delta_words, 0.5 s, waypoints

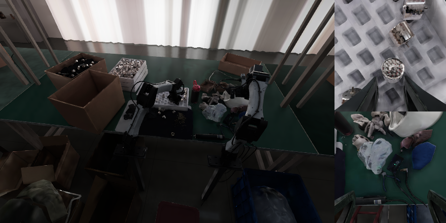R 443 613 715, 6 88 48, 99 0 -13, 98. L 78 873 945, 21 94 28, 78 2 -63, 36. Camera 918, 0 72 70, 100 0 0

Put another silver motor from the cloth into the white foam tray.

R right 0 L right 9 up 58 away 9 tipaway 3 tipright 2
